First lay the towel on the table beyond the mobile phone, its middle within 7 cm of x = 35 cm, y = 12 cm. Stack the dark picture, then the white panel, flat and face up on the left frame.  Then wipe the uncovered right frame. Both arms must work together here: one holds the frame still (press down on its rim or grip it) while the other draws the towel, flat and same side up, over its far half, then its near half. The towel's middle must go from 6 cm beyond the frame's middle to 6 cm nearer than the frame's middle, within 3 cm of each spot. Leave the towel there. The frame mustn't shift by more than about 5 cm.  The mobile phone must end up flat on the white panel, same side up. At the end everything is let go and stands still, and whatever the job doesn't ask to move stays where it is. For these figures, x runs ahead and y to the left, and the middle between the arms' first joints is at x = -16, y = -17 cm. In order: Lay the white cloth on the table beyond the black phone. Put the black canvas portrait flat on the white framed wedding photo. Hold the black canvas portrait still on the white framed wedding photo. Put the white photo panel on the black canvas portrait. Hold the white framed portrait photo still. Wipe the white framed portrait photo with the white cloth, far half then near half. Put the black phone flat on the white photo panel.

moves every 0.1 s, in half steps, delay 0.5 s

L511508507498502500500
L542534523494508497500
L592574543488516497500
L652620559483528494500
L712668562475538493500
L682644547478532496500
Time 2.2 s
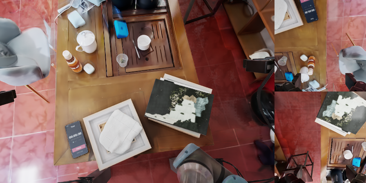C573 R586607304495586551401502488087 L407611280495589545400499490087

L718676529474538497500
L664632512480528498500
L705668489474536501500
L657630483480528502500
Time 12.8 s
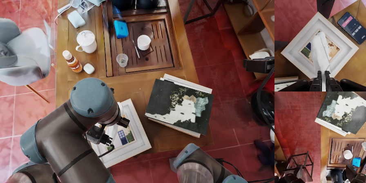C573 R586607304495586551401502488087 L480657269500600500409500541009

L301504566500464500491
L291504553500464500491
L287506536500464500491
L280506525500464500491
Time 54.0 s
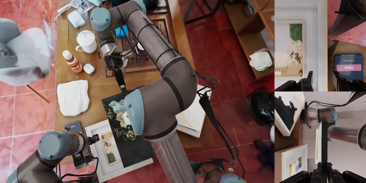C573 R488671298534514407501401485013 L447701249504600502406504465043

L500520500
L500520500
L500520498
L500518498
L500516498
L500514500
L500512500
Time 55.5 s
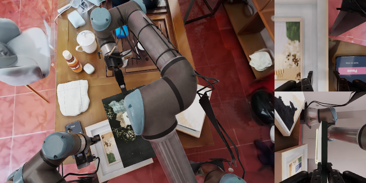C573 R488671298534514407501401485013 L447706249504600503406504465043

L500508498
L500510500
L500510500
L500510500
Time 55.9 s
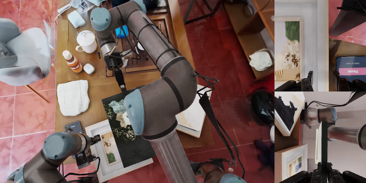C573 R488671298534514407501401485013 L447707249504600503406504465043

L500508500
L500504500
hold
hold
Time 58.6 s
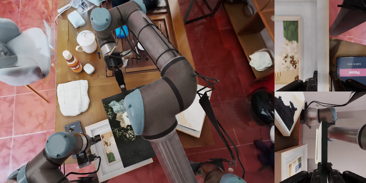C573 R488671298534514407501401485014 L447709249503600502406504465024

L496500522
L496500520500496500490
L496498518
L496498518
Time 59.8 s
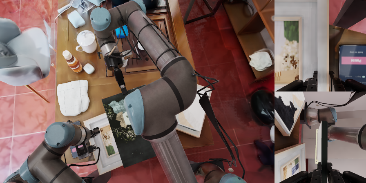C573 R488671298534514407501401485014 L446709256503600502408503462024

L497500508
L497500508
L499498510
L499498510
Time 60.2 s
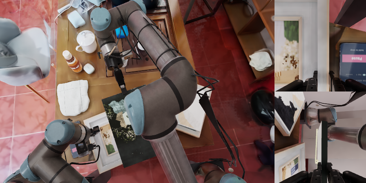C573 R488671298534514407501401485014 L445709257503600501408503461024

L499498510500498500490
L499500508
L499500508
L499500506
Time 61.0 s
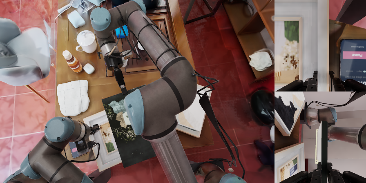C573 R488671298534514407501401485014 L445708259503600501408503461024

hold
L500500500500500500519
L500500500500500500520
L500500500500500500520
L500500500500500500519
L500500500500500500512
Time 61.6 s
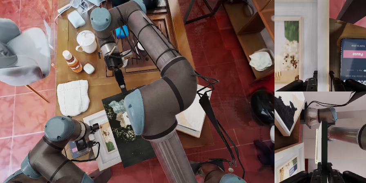C573 R488671298534514407501401485014 L445708260503600501408503460024

hold
hold
hold
hold
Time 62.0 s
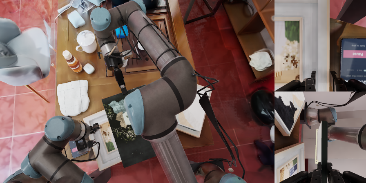C573 R488671298534514407501401485014 L445708260503600501408503460032

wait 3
L500488500
L500476500
L498464500
L500458500
L498454500
L495456506
L491456511500502500500
L486458519
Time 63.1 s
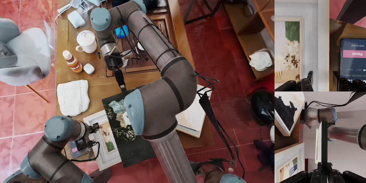C573 R488671298534514407501401485014 L445707260503600501408503460044

L483460522500504500500
L481462524
L481462526500506500500
L485468523
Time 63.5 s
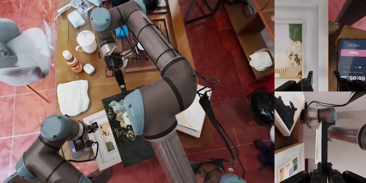C573 R488671298534514407501401485014 L445702260503600501408503460044

L483470524
L483472524500504500500
L481472528500506500500
L479472530
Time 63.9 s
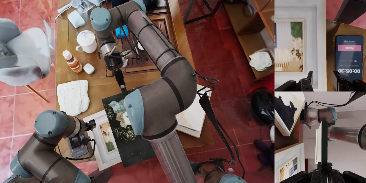C573 R488671298534514407501401485014 L443697263503600501408503461044

L476472532500506500500
L476472532500506502500
L476470532500506502500
L476472532500506502500
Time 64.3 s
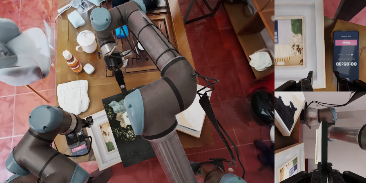C573 R488671298534514407501401485014 L441694266503600501407503463044

R494502497 L476472532500506502500
R488504497 L476472532498506500500
R483504494 L476472532498506500500
R477506491 L476470532498506500500
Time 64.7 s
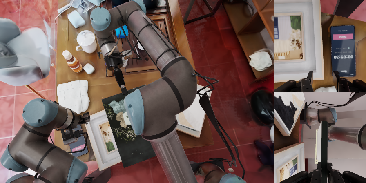C573 R488671298534514407501401485014 L438690269503600501406503465044

R477506491 L476470532
R475506491 L476470534500506502500
R475506491 L476472534500506502500
R475506491502500500490 L478472532500506502500
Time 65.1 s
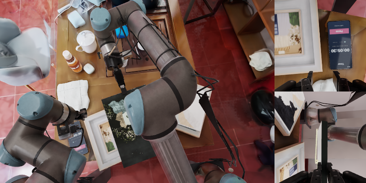C573 R488671298534514407501401485014 L435687273502600501405503468044

R477506491 L476472532500506500500
R477506489 L476472532500506500500
R475508489 L476472532500506500500
R475508491 L476472532500506500500
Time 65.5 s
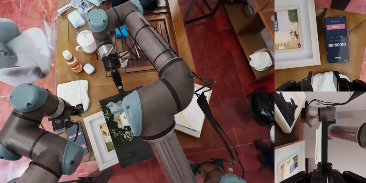C573 R485671297534514407501401485014 L432683277502600500405502470044

R475508491 L478472532500506502500
R475508491 L478472534500506502500
R475506491502500500490 L476470534500506502500
R477506489 L476472532
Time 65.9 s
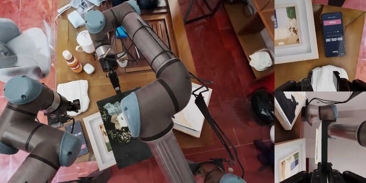C573 R482672296535515407502401485014 L430680281502600500404502472044

R477506489 L476472532500506500500
R475506489 L476472532
R475508491 L476472532500506500500
R475508491 L476472532500506500500
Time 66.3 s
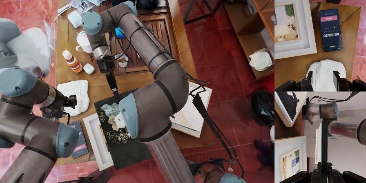C573 R480673295534516407502401484014 L427677285502600500403502474044

R475506491502500500490 L476470532500506502500
R475506491 L476470534500506502500
R475506491 L476470534498506502500
R477506491 L478472532498506502500
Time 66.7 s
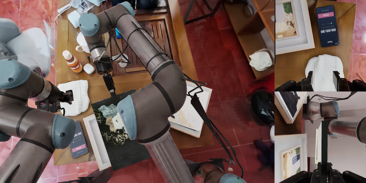C573 R477673294535516408502401483014 L424673289501600500403501477044

R483506492 L483480524
R483504492 L483480522
R485504492 L486482521500504500500
R483504492 L484482520
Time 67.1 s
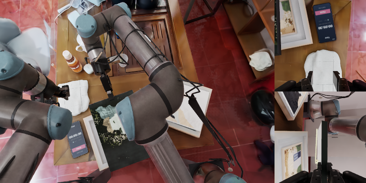C573 R474674293535517408502402483014 L421669293501600500402501479044

R485504494 L486482521
R485504494500500500490 L486482521500504500500
R487504494 L486484519
R487504494 L488486517
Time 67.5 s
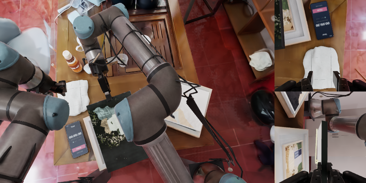C573 R471675292535518408502402482014 L419666296500600500402500481044

R489504495 L488488515500504500500
R489504495 L490488513
R490504497502500500490 L491490511
R490502497 L493490511
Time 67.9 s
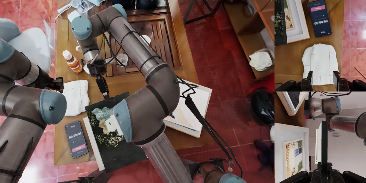C573 R470675291535518408502402482014 L417664299500600500402500483044

R492502497 L493492509
R492502497 L493492509
R492502497 L495494508500502500500
R494502497 L495494508
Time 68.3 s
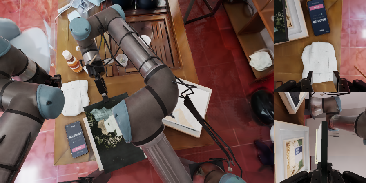C573 R468676291535518408503402482014 L416663301500600500401500484044

R494504497 L495494506
R494502497 L495494506
R494502497 L495496506
R494502497 L495496506
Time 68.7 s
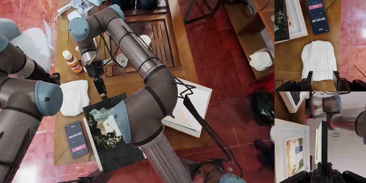C573 R467676290535519408503402481014 L415661302500600500401501485044

R496502498 L495496506500502502500
R496502498 L495496506
R496502498 L495496506
R496502498 L495496506
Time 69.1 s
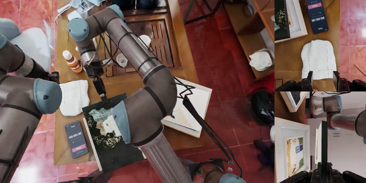C573 R467676290535519408503402481014 L415661303500600500401501485044

R496502498 L497496506
R496502498 L495496506
L498496504
hold
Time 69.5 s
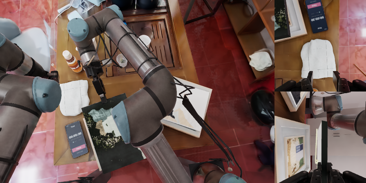C573 R466676290535519408503402481014 L414660303500600500401500486044

hold
hold
hold
hold
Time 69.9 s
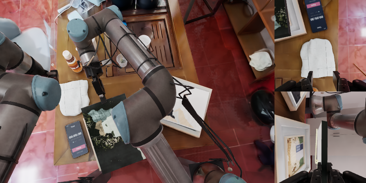C573 R466677289535519408503402481014 L414660304500600500401500486044

R500510504504500502490
R500522504506500503490
R499534506508500503490
R499540508509498505490
R499542508511498505490
R499544510513498506490
R499534506512500503490
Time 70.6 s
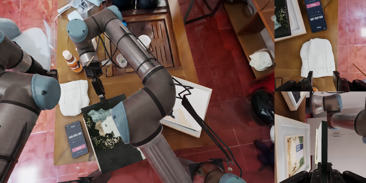C573 R465677289534519408503402481014 L413659304500600500401500486044

R499536506512500503490
R499538508513500506490
R499532506511500505490
R499534508511500505490
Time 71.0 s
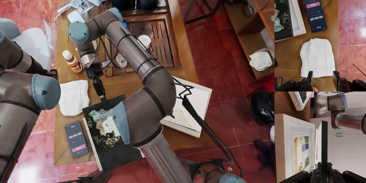C573 R465682290534523409504403478014 L413659304500600500401500486044

R497536508511498505490
R497532508512498503490
R497534508510498503490
R497532506510500503490
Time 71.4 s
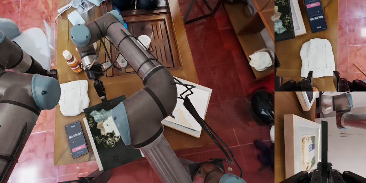C573 R465686291534527410506404474013 L413659304500600500401500486044

R499532506510500503490
R500524504508500503490
R500522504508500503490
R500520504506500503490
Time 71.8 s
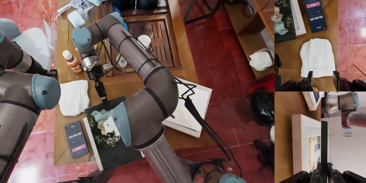C573 R465690291534531411508405469015 L413659304500600500401500486044

R500520504506500503490
R500518504506500503490
R500518504506500503490
R500516504
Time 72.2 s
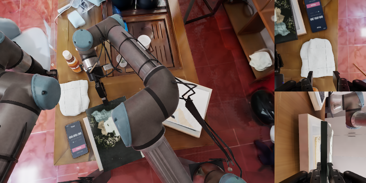C573 R465695292534535413509406466016 L413659304500600500401500486044

R500516504
R500514504504498502490
R500514504
R500512504504498502490
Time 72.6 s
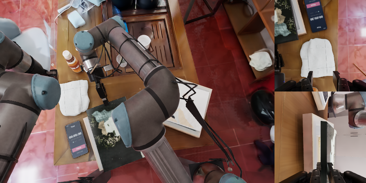C573 R465697292533537413509407464016 L413659304500600500401500486044

R500512504
R500510504
R500510502504500500490
R500510502
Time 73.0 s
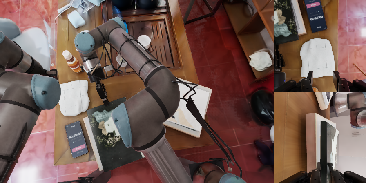C573 R464699292533538414510408463017 L413659304500600500401500486044

R500510502
R500508502
R500506502
R500508502504500502490
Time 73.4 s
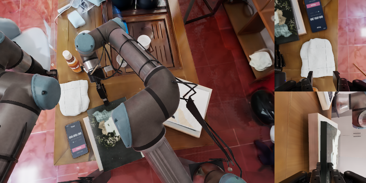C573 R464700293533539414511408462017 L413659304500600500401500486044

R500508502
R500508502
R498506504
R498506504
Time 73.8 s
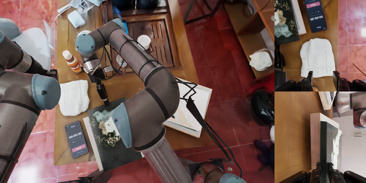C573 R464702293533540415510408461017 L413659304500600500401500486044

R498504504
R500504502
R500502502
hold
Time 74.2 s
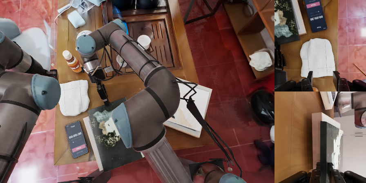C573 R464703293533541415511409460018 L413659304500600500401500486044

R500502502502500500518
R500502502502500500518
R500500502502500500518
R500500502502500500518
R500498500500500500509
hold
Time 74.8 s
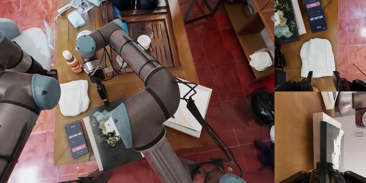C573 R464703293533541415511409460018 L413659304500600500401500486044

hold
hold
hold
hold
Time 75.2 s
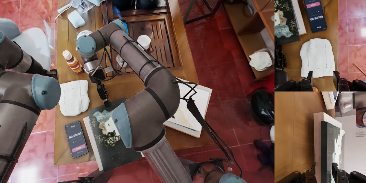C573 R464704293533542415511409459036 L413659304500600500401500486044

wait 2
R497494510
R494488517
R489482525
R488480531
R488460535
R488442537
R491450527
R494464519
